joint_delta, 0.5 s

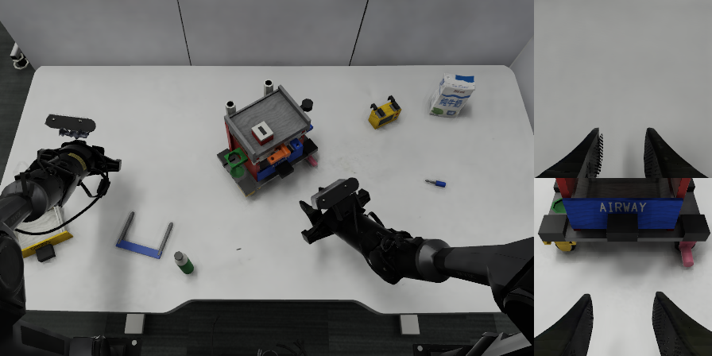R joints 41 96 -27 8 -31 -7, 297 -70 86, 66 50 -57, 60 -80 0, 40. L joints 11 94 -42 36 -2 -15, 391 380 98, 66 12 -74, -4 -98 -19, 27. Camera -14 16 840, 43 1 -90, 2 -100 0

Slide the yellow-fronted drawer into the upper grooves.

R500500500500500500499 L562468489322633623499
